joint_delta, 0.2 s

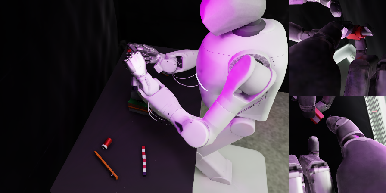R joints 21 -18 51 100 -49 -38 24, 492 -44 327, 51 67 53, -86 42 30, 28, tips -49 -75 200, -46 -110 199, -28 -77 98, -6 -78 91, 12 -85 82. L joints 37 -27 46 92 -132 -44 5, 510 -12 340, 61 -79 -5, 44 29 85, 12, tips -43 87 192, -43 107 193, -26 79 99, -6 81 93, 13 87 83. Camera 227 890 994, 16 -67 -72, -97 -22 0

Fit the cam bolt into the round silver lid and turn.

R500529512485482509500502t500500500i500501500 L500500500500500500500488
